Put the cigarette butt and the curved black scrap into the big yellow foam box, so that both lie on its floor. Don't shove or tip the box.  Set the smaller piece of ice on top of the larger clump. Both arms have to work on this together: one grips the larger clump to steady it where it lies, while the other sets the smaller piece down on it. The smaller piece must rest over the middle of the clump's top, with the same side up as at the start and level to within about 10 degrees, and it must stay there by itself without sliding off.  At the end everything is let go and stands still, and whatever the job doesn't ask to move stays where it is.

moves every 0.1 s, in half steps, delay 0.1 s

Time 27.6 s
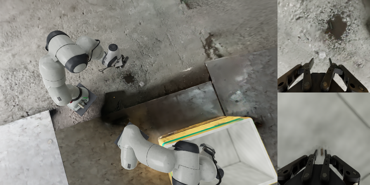C582 R631799147500600499448499414031e554651185 L457805366501600500448500414061e416643320

R490322507 L500582508501510501500
R483316511 L503576514501506501500
R477320514 L508564517
R476326515 L513552518
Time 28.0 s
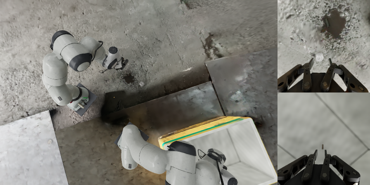C582 R633772146500600500450500414031e543639187 L455813365500600499446499416061e419647323

R472332525 L514542520
R470338532 L511534520
R459346552 L510530518
R450352569 L510530518
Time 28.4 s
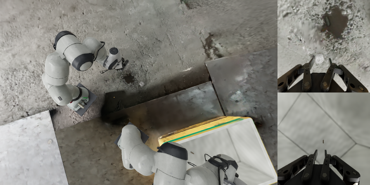C582 R629743150499600500449499414031e527628188 L456815365500600499446499416061e420649324

R434372593503506503500 L508528517
R422390611507508507500 L508528517
R410420628510508510505 L508528517
R404442637508508511505 L508528517
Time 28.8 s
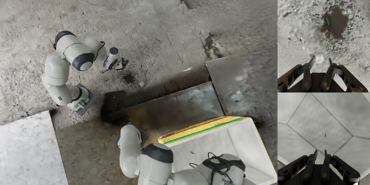C582 R620726163495600504447500415031e513622189 L456815365500600499446499416061e420650325

R402468642510508513508 L507526516
R400484646510510513500 L504520510
R399500648510510513506 L503512506500500500460
R400508649511510511500 L503502500500500500460
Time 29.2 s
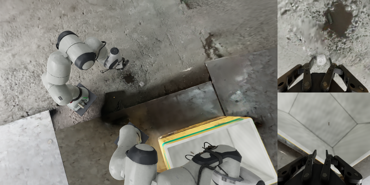C582 R606722184486599509445500416039e501619189 L457819367500600500444500417058e421653327

R399516654514510511506 L503494497500500500460
R400520658515512510500 L500492497500500500460
R402528656517512511506 L499492496500498500467
R402534656517512511500 L497492497500498500467
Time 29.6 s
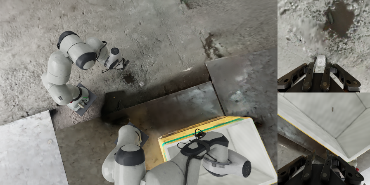C582 R589726208477596515443499418047e493618189 L457819367500600500444500417034e421654327

R404542654515512513505 L500470494500498500467
R409550649514514511500 L503448492
R413560645515514510506 L537432463500502500490
R417568641515514510500 L564422431499506501490
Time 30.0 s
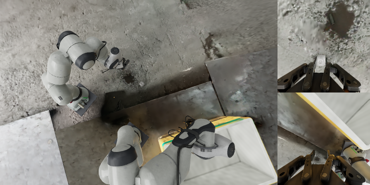C582 R576732227469593521441499419051e490618189 L460817368501600501443501418034e422652325

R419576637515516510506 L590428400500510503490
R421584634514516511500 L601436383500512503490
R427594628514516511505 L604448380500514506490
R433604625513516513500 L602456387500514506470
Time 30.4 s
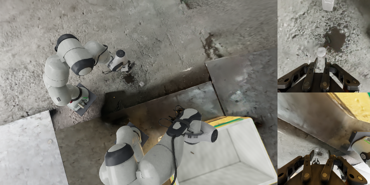C582 R562743247464588531438502421057e492618192 L477808352502600500438501422021e423647315

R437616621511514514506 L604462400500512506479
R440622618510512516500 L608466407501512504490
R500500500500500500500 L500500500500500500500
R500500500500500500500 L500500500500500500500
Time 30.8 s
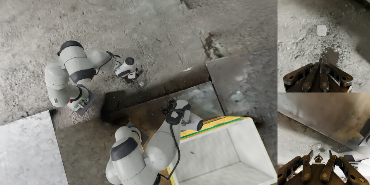C582 R551756261458584535436500423063e498618196 L493803336503600499432501427000e426646307

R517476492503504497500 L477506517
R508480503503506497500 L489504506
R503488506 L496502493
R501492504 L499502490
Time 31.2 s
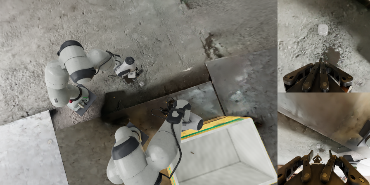C582 R553754260458584536436501423063e499618197 L491804340502600499434501425000e426646308

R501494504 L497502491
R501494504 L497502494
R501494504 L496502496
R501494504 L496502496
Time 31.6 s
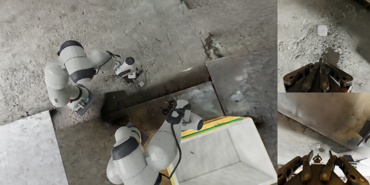C582 R553754260459584536436502423063e498618197 L491804339502600499433501426000e426646307

R500496503 L496502496
hold
hold
R499504501
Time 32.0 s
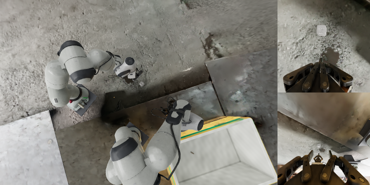C582 R553753260459584536435502424063e497618196 L490804339502600499433501426000e426646307

hold
R501502501
hold
hold
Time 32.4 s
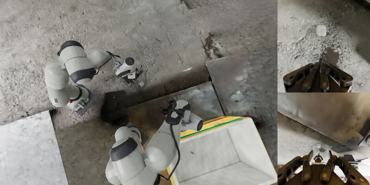C582 R553753260460584536435502424063e497618196 L490804338502600499432501426000e426646307

hold
L484490527501494501538
L470482549501488504538
L464476561501484504540
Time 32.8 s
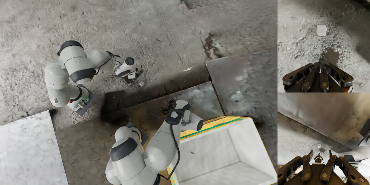C582 R553753260460584536435502424063e497618196 L489804341502600500433501425016e426646308

L461472561500484506540
L472474537499488504531
L482476515497492503517
L489480500497494503500
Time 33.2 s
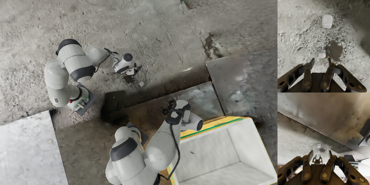C582 R553753260460584536435502424063e497618196 L486803349501600502437502422060e425646309

L490482496497496503500
L490484496497496503500
L492484494497496503500
L493484496
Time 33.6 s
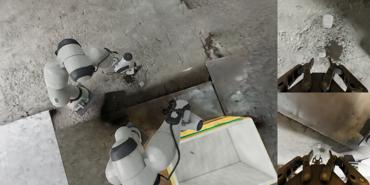C582 R553753260460584536435502424063e497618196 L485802348500600501437501422060e424645309

L494488497
L494492500
L496498501
L497502503
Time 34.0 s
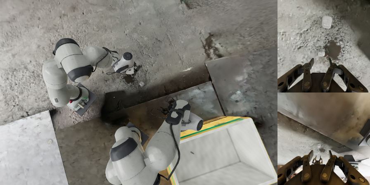C582 R553753260460584536435502424063e497618196 L484800348500600500439500421060e423643309

L500504503
L503504503
L503504503
L504504501
L504504501
L504504501
